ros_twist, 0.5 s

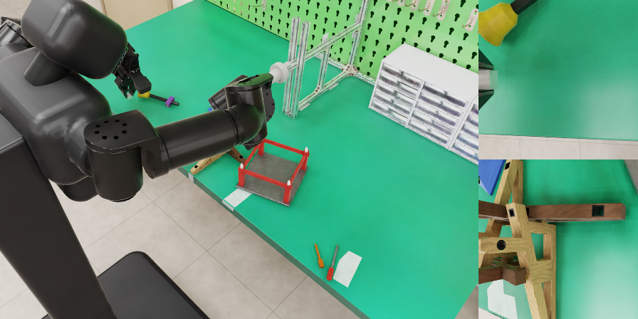R 477 69 89, 0 50 -87, -100 0 -1, 103. L 409 492 56, 2 26 -97, -100 8 0, 20. Camera -202 -740 1057, 49 49 -72, 72 -70 1

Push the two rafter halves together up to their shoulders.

right_twist: {linear: {x: 0.000, y: 0.013, z: -0.034}, angular: {x: 0.00, y: 0.00, z: 0.00}}
right_gripper: {position: 0.103}
left_twist: {linear: {x: 0.000, y: 0.000, z: 0.000}, angular: {x: 0.00, y: 0.00, z: 0.00}}
left_gripper: {position: 0.000}
